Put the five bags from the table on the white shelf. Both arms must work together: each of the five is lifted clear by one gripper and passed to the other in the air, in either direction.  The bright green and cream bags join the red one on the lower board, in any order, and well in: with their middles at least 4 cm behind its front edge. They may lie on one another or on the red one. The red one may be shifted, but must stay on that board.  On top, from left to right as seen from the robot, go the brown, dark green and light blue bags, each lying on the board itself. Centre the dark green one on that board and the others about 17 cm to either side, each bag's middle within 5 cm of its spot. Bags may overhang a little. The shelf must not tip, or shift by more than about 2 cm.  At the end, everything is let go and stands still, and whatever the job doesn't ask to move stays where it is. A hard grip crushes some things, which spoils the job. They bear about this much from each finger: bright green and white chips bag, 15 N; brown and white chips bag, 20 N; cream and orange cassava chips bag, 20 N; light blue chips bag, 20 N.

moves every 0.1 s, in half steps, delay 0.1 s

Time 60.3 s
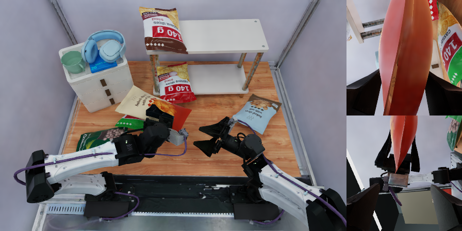C559 R518677339414494550482596480084 L480673364526535590485593468065

R511484514504512509500 L528474524513514490500
R511484514506512508500 L528474524513514490500
R511484514505512506500 L526472518510512487500
R512484516506512508500 L523470513509510486500
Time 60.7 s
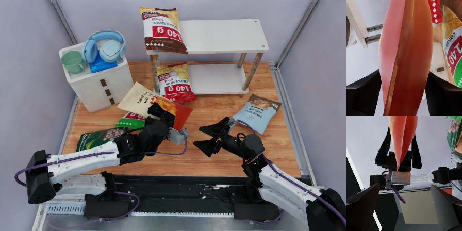C559 R518677339414494550482596480084 L481673366528533590481594471065

R511484514503512508500 L520472510506508485500
R509486516503512508500 L516474508506506485500
R508486514503512508500 L513474507505506484500
R511486517503512508500 L513474507505504484500
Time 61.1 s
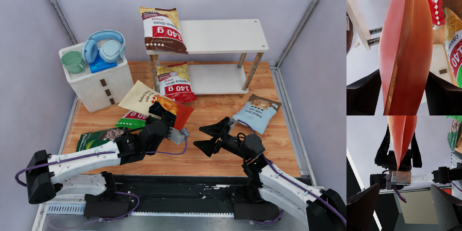C559 R518677338414494550482596480084 L483672367530532590480594473065

R511486517503512508500 L513474507503504485500
R509486516503512508500 L513474507505504484500
R509486516503512508500 L513474507503504485500
R509486516503512508500 L513474507503504485500
R509486516503512508500 L513474507503504485500
R509486516503512508500 L513474507503504485500
R509486516503512508500 L513474507503504485500
R510488513505510506500 L512474506505504486500
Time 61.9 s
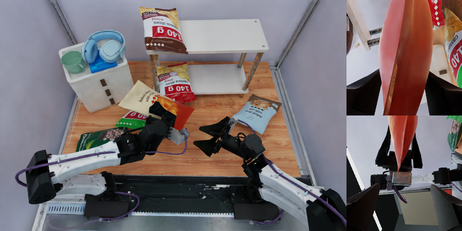C559 R518677339414494551481596480084 L483673367530532590480594473065

R507490510504508505500 L511476504505504486500
R505494506502504503500 L508478504504502489500
R504496505 L504482502504502492500
R502496503 L501484502504500495500
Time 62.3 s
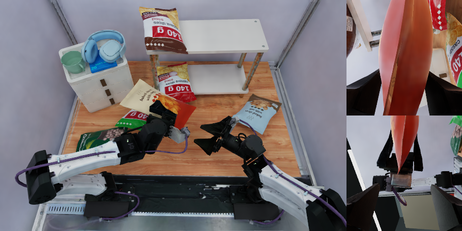C559 R519675340416491554479596482084 L484671367533530590484595474065

L501486502
L501486502
L501488502
L501488502
L501488502
